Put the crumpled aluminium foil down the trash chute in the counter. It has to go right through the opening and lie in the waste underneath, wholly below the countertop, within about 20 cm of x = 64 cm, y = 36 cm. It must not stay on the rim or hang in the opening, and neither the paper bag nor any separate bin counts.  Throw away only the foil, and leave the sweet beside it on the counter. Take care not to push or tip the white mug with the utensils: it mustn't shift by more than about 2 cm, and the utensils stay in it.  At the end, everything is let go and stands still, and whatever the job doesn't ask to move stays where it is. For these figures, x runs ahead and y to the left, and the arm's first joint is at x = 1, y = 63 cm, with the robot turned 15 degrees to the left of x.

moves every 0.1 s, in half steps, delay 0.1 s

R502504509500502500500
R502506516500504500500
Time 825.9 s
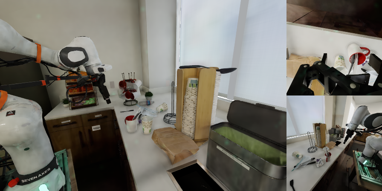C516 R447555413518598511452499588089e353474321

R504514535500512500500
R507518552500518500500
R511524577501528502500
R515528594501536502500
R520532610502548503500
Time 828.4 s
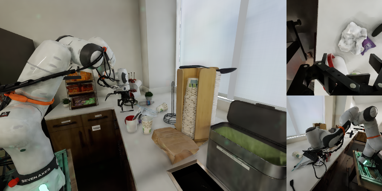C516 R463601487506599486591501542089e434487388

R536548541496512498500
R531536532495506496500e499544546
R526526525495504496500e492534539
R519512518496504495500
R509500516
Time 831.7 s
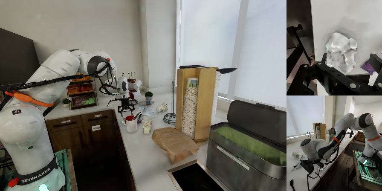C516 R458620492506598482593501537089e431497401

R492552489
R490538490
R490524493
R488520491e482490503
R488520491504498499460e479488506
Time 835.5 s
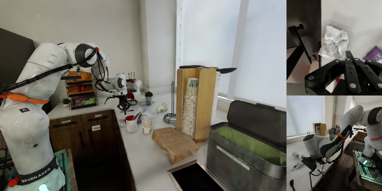C516 R455608489506599484592500538002e421486398

R474510489515494506540
R467512480519492508540
R470514473520492510540
R473514470520492510540
R481508474513494508540
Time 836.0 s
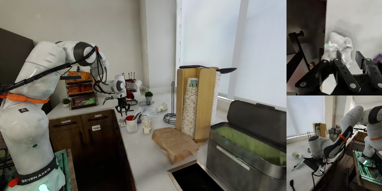C516 R451612490502600494591500541043e421485396

R486506478508496504540
R488506484505498504533
R487508490504498502524
R487508490502498503515
R488510491501498502506
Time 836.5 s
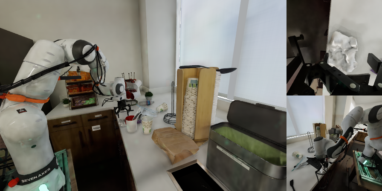C516 R450616488500600499590500543086e422484394

R492512493
R494508495
R495506496
R496504498
R496504498
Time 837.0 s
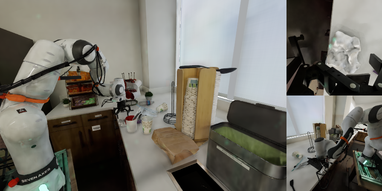C516 R449617487500600500590500543089e422484394

R496504498
R496504498
R499502498
hold
hold
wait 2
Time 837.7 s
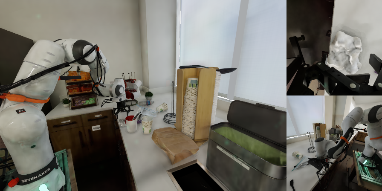C516 R449617487499600500590501543089e422484394

hold
R503506500
R504510502
R504518502
R506522501
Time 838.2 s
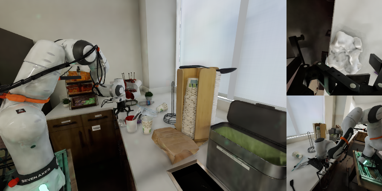C516 R449618487499600500590501544089e423484394

R506524501
R506524501
R507524502
R507522502
R507516502
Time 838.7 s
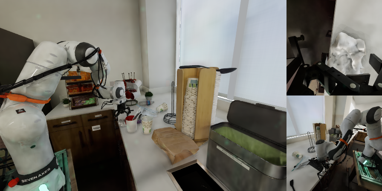C516 R448623487499600500589501545089e424486395

R507516502
R508516504
R508512504
R508512504
R507512502
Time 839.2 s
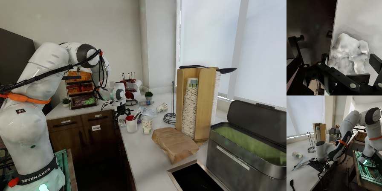C516 R448625486498600500589501545089e425487396

R508508504
R508506504
R508502504
R508500504
R508500504
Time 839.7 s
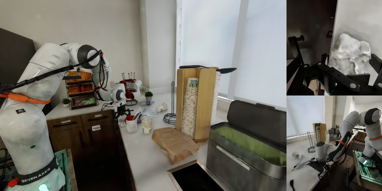C516 R448626486498600500589501545089e425488397

R508500504
R505500506
R502500506
R499500506
hold
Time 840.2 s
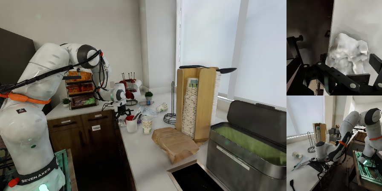C516 R449626487500600500590500544089e424488397

hold
hold
hold
hold
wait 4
R500498497498500501460
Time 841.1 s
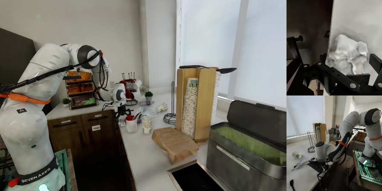C516 R449626487500600500590500543089e424488398

R500498497498500501460
R500498497498500501460
R499498498500500500460
R498500497500500500460
R498500497500500500460
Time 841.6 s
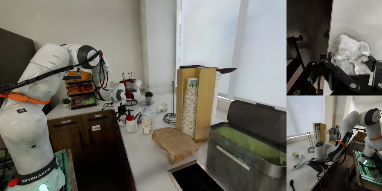C516 R449626487500600500590500543071e424488397

R498500497500500500460
R498500497
R498500497
R498500497
R498500497
R499490498
R500478500
R505452506
R510426513
R521408522
R530398527
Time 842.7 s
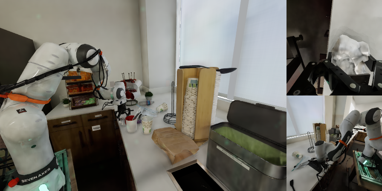C516 R450622488501600499590500543071e424487397

R530414527
R526432525
R513458518502498506490
R502478513502498509490
R496488508502498509490
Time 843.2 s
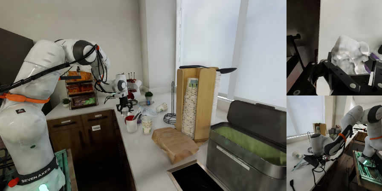C516 R456609491503600499591498542070e423484394

R493492508502498509490
R493492508503498508490
R492492509503498508490
R496492508502498506490
R498494504
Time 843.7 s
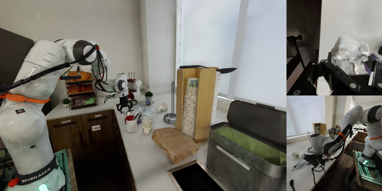C516 R455609492500600500590500543070e423484394

hold
hold
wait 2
R500480500
R500460500
R500408500
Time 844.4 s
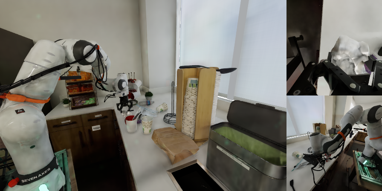C516 R455607493499600500590501543070e422482392

R502364499
R504324492
R505300486
R518300464500496497490
R529308443500492497490
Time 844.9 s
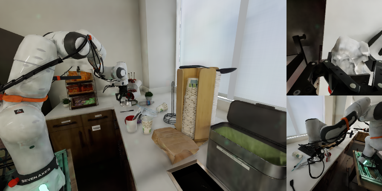C516 R456578493499600500590501544070e417475385

R555344406499484496490
R574374379499480496490
R591422351498474497490
R596462332498470497490
R598496318498466497490
